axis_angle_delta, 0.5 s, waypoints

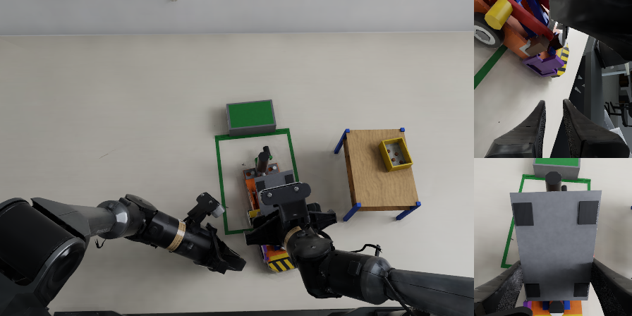R 217 -87 99, 58 13 -80, 22 -98 1, 76. L 136 2 57, -25 -78 -58, -54 -39 75, 21. Camera 3 3 850, 41 -1 -91, -2 -100 0

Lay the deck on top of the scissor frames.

right position: -0.2 -0.1 -0.5; rotation: -0.54 0.27 0.80 0.1; gripper: 3.4
left position: 0.0 0.0 0.0; rotation: 0.15 0.94 -0.31 0.1; gripper: 2.0
